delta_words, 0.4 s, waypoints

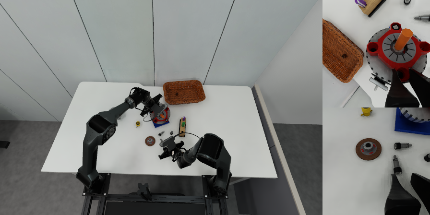R 48 976 330, -37 72 59, 84 -1 54, 29. L -23 868 523, 27 94 22, -68 35 -65, 24. Camera 1014, 1 85 52, 100 -2 0

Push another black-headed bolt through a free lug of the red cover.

R left 8 down 21 away 13 tipaway 1 tipleft 1 open 1 L right 0 tipaway 0 close 24
